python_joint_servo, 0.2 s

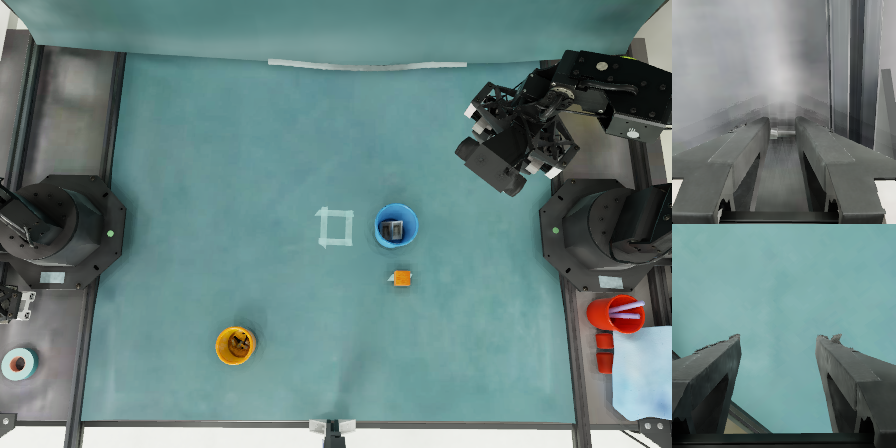R joints -27 -19 39 0 71 -77, 107 -256 155, -2 -1 -100, 65 76 -2, 40. L joints -126 -15 70 -1 34 -30, -122 558 11, 0 2 -100, 10 100 2, 13. Camera -146 3 788, 21 -1 -98, 1 -100 1
right.servo_j([-0.470, -0.335, 0.685, 0.008, 1.237, -1.339])
right.gripper.move(0.040)
left.servo_j([-2.195, -0.253, 1.224, -0.015, 0.591, -0.521])
left.gripper.move(0.013)

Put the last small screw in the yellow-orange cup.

left.servo_j([-2.194, -0.251, 1.233, -0.017, 0.599, -0.510])
left.gripper.move(0.000)
